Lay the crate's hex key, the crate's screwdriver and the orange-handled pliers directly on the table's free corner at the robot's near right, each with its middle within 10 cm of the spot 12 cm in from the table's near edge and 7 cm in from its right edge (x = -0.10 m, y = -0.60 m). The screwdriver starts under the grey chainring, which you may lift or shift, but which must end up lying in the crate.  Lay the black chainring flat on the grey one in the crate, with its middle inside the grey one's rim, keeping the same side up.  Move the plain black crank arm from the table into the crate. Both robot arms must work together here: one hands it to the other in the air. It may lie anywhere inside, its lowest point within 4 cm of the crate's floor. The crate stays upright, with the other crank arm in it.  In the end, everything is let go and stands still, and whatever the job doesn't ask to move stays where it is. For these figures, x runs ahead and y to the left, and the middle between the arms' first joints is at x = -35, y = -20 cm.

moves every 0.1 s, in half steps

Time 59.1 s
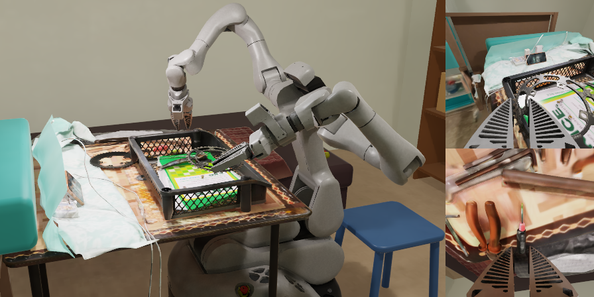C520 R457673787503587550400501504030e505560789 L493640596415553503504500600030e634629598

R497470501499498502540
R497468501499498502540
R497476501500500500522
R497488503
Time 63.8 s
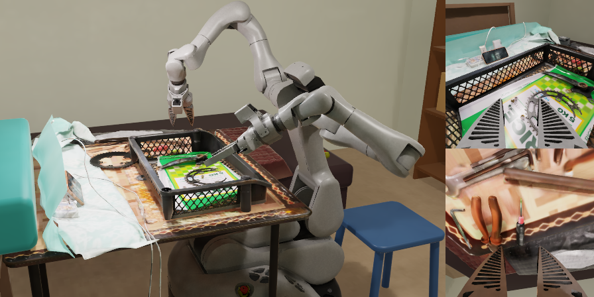C520 R456668787503587550400501503068e508557789 L491649635419555521528504596068e634623598

L564440413508472512500e574556555
L566436413508472512500
L566440413508470512500
L540468444506482507500
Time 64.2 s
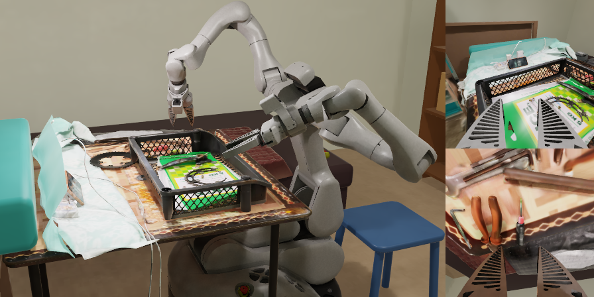C520 R456668787503587550400501503068e508557789 L502636619412547508510501600068e646631608

L516496478504494501500
L503504499e506494507
L501502498e505492504
hold
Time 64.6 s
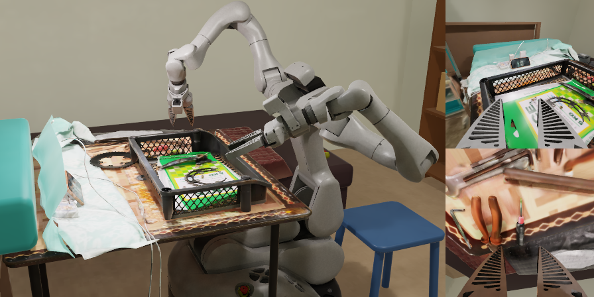C520 R456668787503587550400501503068e508557789 L504636618412547508509500600068e648632610

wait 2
R492500497499498502500e500500500
R469500491498490506500e497502501
R437500481498478510500e494506504
R405498467497468514500e487510506
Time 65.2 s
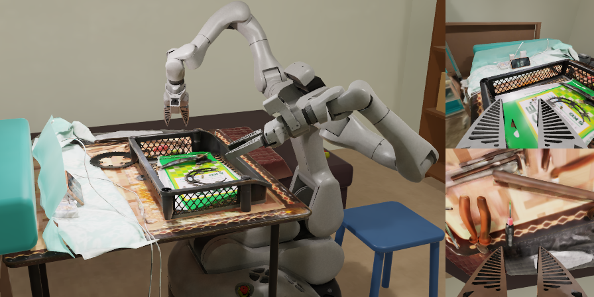C520 R447667785493587549400496493068e508558790 L504636617412547508509500600068e648632610

R382496450494460515500e485514507
R364492431493452519500e482518508
R353486412492444521500e479520509
R348478393494438523500e479524511
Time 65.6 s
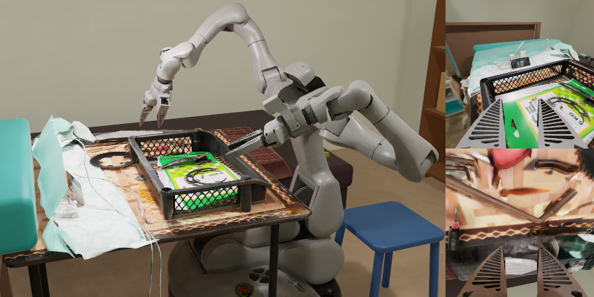C520 R418663771464585538411481458068e505561791 L504636617412547508509500600068e648632610

R352470375494434523500e474526512
R363464362495432524500e474530514
R379456353495430524500e474532514
R401454346498428523500e476532514
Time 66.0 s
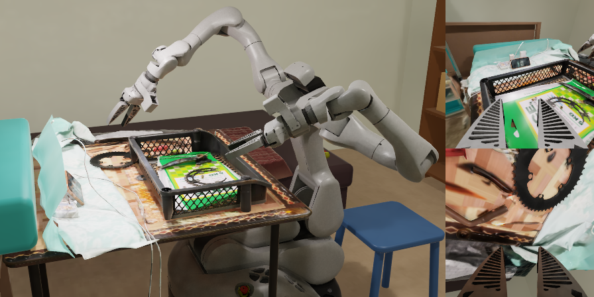C520 R389653742436576511447466422068e500567794 L504636617412547508509500600068e648632610

R426456349501430522500e476534514
R449464360504432518500e476536514
R471474376507432515500e477536515
R489488398512436513500e479536516
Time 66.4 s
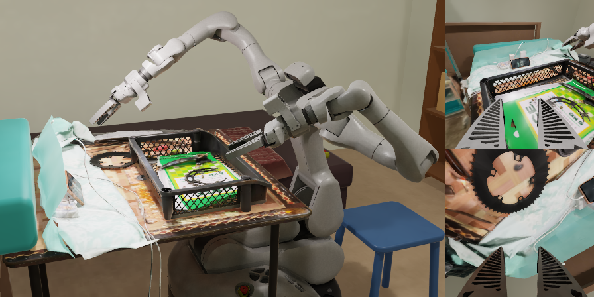C520 R379644715427566480496467406068e496573797 L504636617412547508509500600068e648632610

R504502420516442510500e480538514
R514518445517448506500e482536515
R520532473518452502500e486536516
R523540496520458499500e488534515
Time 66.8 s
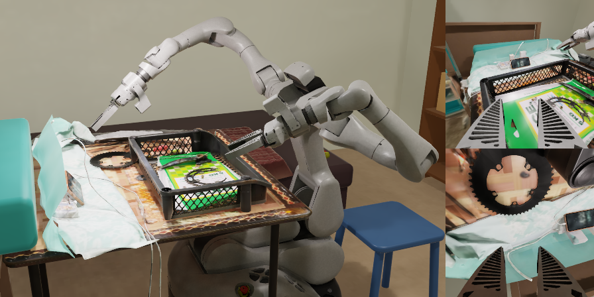C520 R381647705435566463533481408068e493580800 L504636617412547508509500600068e648632610

R522548516520466497500e489532513
R521554531523472496500e491530514
R521554542521478495500e491528512
R518552549517482494500e496526511
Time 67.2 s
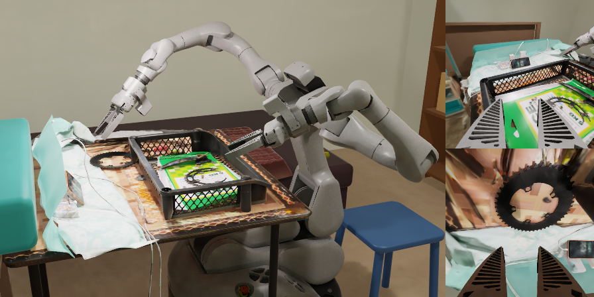C520 R385656712443573463550495414068e491585802 L504636617412547508509500600068e648632610

R516544549515486493500e497522509
R513534541513490494500e496516505
R510528531508494495500e497512503
R506518517506498496500e497508501
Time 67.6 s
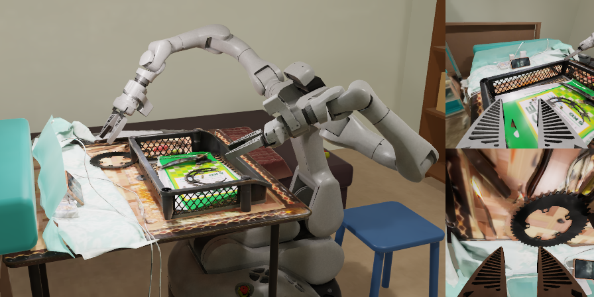C520 R387663720448578466556501417068e491588803 L504636617412547508509500600068e648632610

R505506504e498506499
hold
hold
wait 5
R500510500498500499494
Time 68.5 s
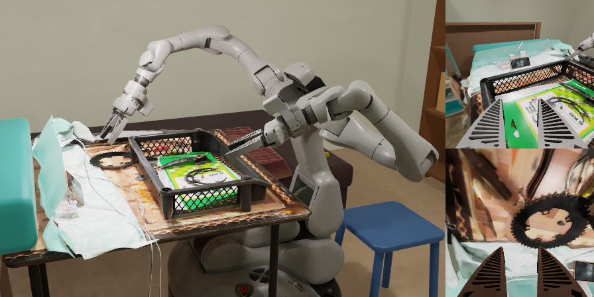C520 R387663721449579466556501417068e490588803 L504636617412547508509500600068e648632610

R500518500498500499494
R498520499
R500520500
R499520502
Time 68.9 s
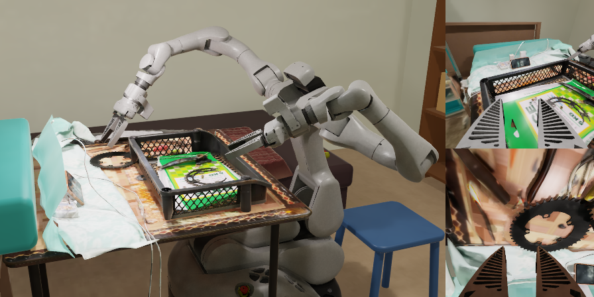C520 R387667720449579466556500417062e490590804 L504636617412547508509500600068e648632610

R499518502
R499514502
R499512502
R497512501
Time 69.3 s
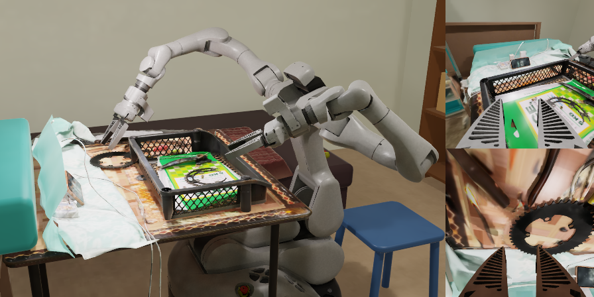C520 R388669720449579466556500417062e490591804 L504636617412547508509500600068e648632610

R497512501
R499512502
R499512502
R499512502
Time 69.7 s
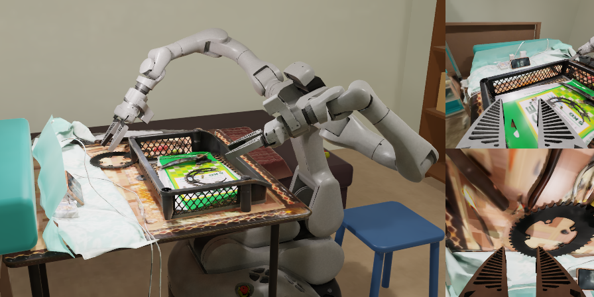C520 R388671720449579466556500417062e490592804 L504636617412547508509500600068e648632610

R497512501
R497512501
R499512502
R499512502
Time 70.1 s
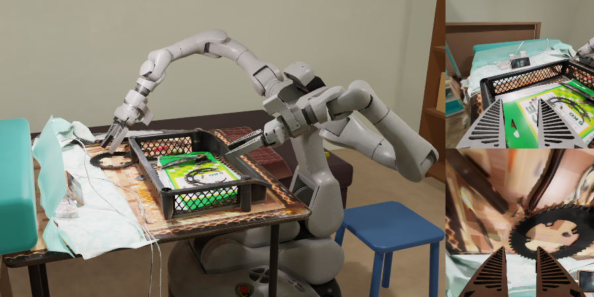C520 R387673720449579466556500417062e490593805 L504636617412547508509500600068e648632610

R499510502
R499510502
R497508501
R497506501
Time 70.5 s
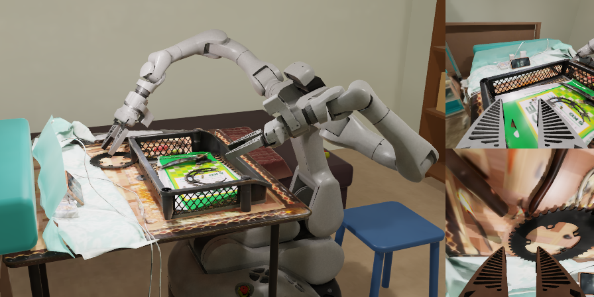C520 R388674720449579466556500417062e490593805 L504636617412547508509500600068e648632610

R499502502
hold
hold
hold
